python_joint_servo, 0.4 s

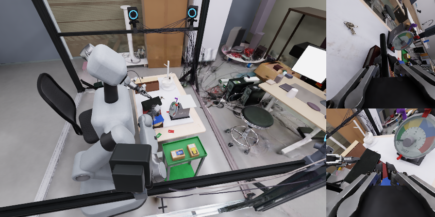R joints -32 73 -51 119 72 -14 50, 312 263 134, 48 74 -47, 60 -67 -44, 13. L joints 8 33 79 -117 -117 4 30, 273 424 123, 71 -37 -59, 20 -71 68, 18. Camera 126 -650 1070, 17 68 -71, 97 -23 1
right.servo_j([-0.565, 1.268, -0.886, 2.073, 1.261, -0.248, 0.865])
right.gripper.move(0.013)
left.servo_j([0.131, 0.581, 1.375, -2.049, -2.041, 0.076, 0.515])
left.gripper.move(0.018)

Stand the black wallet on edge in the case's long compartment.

right.gripper.move(0.014)
left.servo_j([0.216, 0.676, 1.166, -2.385, -1.943, 0.009, 0.022])
left.gripper.move(0.000)
